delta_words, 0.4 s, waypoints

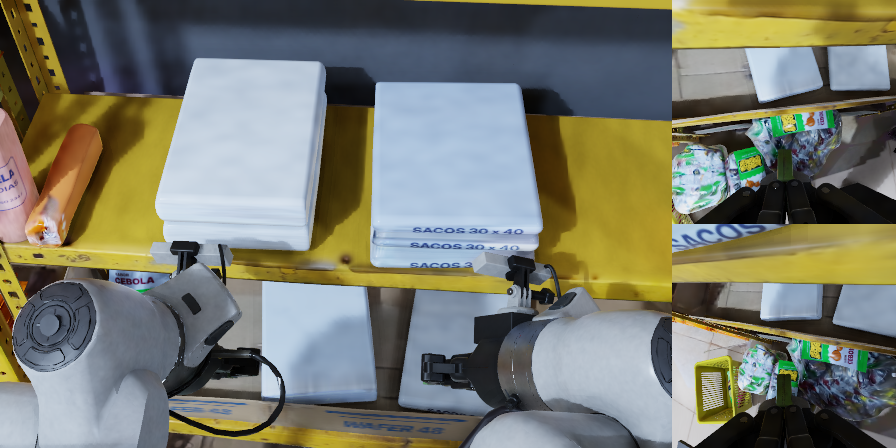R 95 825 505, -47 76 44, 88 44 17, 0. L -132 827 517, 25 87 44, 97 -19 -17, 0. Camera 1101, -1 75 66, 100 2 0

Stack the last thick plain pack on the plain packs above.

R right 101 down 122 away 7 tipaway 3 tipleft 2 open 1 L right 106 down 121 away 14 tipaway 4 cw 2 tipright 1
